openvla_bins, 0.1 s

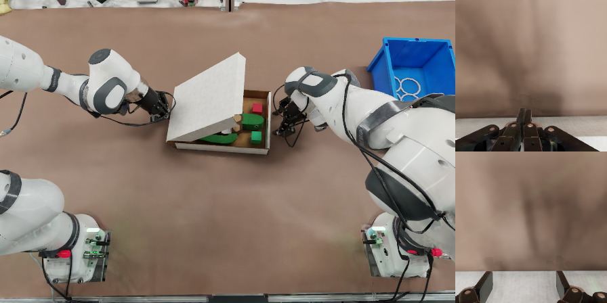R 176 -104 1119, -50 27 82, -6 93 -35, 76. L -219 -134 1124, 42 36 83, 9 -93 36, 0. Camera 1036, 0 -36 -93

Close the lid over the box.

128 128 128 127 128 128 223 129 128 128 128 128 128 0
